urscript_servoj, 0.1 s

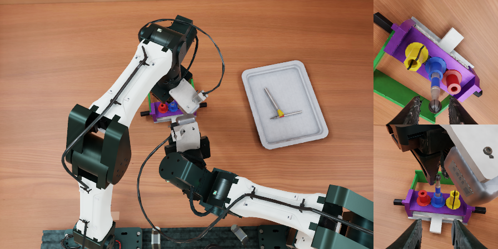R joints 66 89 41 13 45 28, 267 44 147, 89 22 -40, 23 -97 -1, 24. L joints -27 122 108 -77 1 109, 367 69 115, -2 0 -100, -71 71 1, 22. Camera 17 19 892, 33 1 -95, -2 -100 -2
servoj([1.1468, 1.5504, 0.7069, 0.2199, 0.7891, 0.4877]) # right
rq_move(184) # right
servoj([-0.4643, 2.1343, 1.8887, -1.3401, 0.0108, 1.9060]) # left
rq_move(189) # left

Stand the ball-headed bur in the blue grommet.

rq_move(187) # right
servoj([-0.4646, 2.1318, 1.8804, -1.3363, 0.0115, 1.9057]) # left
rq_move(204) # left
